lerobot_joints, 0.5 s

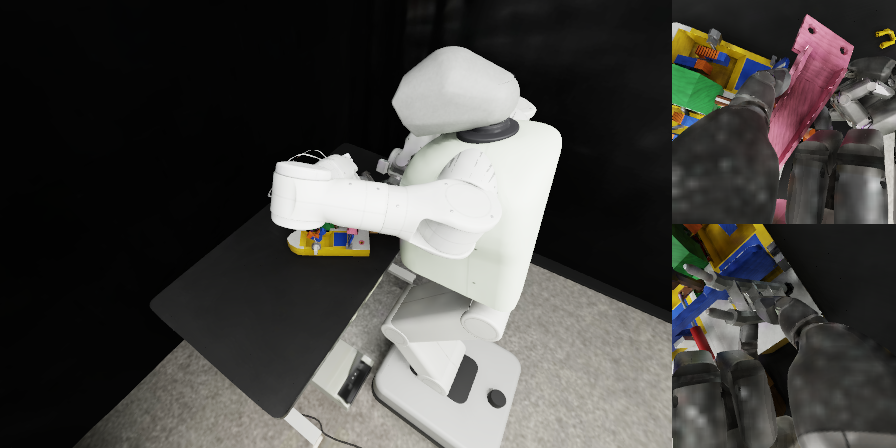R joints 102 -58 -52 110 133 -16 -11, 351 -148 103, 80 35 -48, 50 -83 24, 6, tips -39 -89 191, -40 -102 193, -24 -79 96, -4 -83 91, 16 -88 80. L joints 113 -29 -35 107 141 -37 1, 350 -69 231, 47 -74 -47, -87 -32 -37, 37, tips -46 72 198, -46 119 198, -25 76 100, -5 79 94, 14 83 85. Camera -22 656 935, 36 -57 -74, -84 -54 0
{"right_j1.pos": 102.4, "right_j2.pos": -57.7, "right_j3.pos": -51.8, "right_j4.pos": 109.7, "right_j5.pos": 132.7, "right_j6.pos": -15.8, "right_j7.pos": -11.3, "right_grip.pos": 6, "right_thumb_x.pos": -38.8, "right_thumb_y.pos": -88.6, "right_thumb_z.pos": 191.3, "right_index_x.pos": -39.7, "right_index_y.pos": -101.7, "right_index_z.pos": 192.8, "right_middle_x.pos": -23.9, "right_middle_y.pos": -78.6, "right_middle_z.pos": 96.1, "right_ring_x.pos": -4.4, "right_ring_y.pos": -82.7, "right_ring_z.pos": 90.5, "right_little_x.pos": 16.4, "right_little_y.pos": -88.1, "right_little_z.pos": 79.7, "left_j1.pos": 113.2, "left_j2.pos": -28.6, "left_j3.pos": -34.5, "left_j4.pos": 107.4, "left_j5.pos": 141.5, "left_j6.pos": -36.8, "left_j7.pos": 1.0, "left_grip.pos": 39, "left_thumb_x.pos": -45.9, "left_thumb_y.pos": 72.1, "left_thumb_z.pos": 198.0, "left_index_x.pos": -45.9, "left_index_y.pos": 119.1, "left_index_z.pos": 198.4, "left_middle_x.pos": -24.9, "left_middle_y.pos": 76.5, "left_middle_z.pos": 99.5, "left_ring_x.pos": -4.7, "left_ring_y.pos": 78.7, "left_ring_z.pos": 94.2, "left_little_x.pos": 14.1, "left_little_y.pos": 82.5, "left_little_z.pos": 84.6}

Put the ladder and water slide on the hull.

{"right_j1.pos": 102.4, "right_j2.pos": -57.7, "right_j3.pos": -51.8, "right_j4.pos": 109.7, "right_j5.pos": 132.7, "right_j6.pos": -15.8, "right_j7.pos": -11.3, "right_grip.pos": 0, "right_thumb_x.pos": -39.0, "right_thumb_y.pos": -88.2, "right_thumb_z.pos": 191.6, "right_index_x.pos": -39.6, "right_index_y.pos": -101.5, "right_index_z.pos": 192.7, "right_middle_x.pos": -23.9, "right_middle_y.pos": -78.6, "right_middle_z.pos": 96.1, "right_ring_x.pos": -4.3, "right_ring_y.pos": -82.5, "right_ring_z.pos": 90.7, "right_little_x.pos": 16.3, "right_little_y.pos": -88.2, "right_little_z.pos": 79.6, "left_j1.pos": 108.0, "left_j2.pos": -26.4, "left_j3.pos": -33.2, "left_j4.pos": 104.1, "left_j5.pos": 142.6, "left_j6.pos": -37.2, "left_j7.pos": -0.3, "left_grip.pos": 21, "left_thumb_x.pos": -46.0, "left_thumb_y.pos": 71.9, "left_thumb_z.pos": 198.0, "left_index_x.pos": -45.9, "left_index_y.pos": 119.1, "left_index_z.pos": 198.4, "left_middle_x.pos": -24.9, "left_middle_y.pos": 76.5, "left_middle_z.pos": 99.5, "left_ring_x.pos": -4.8, "left_ring_y.pos": 78.7, "left_ring_z.pos": 94.1, "left_little_x.pos": 14.1, "left_little_y.pos": 82.5, "left_little_z.pos": 84.6}
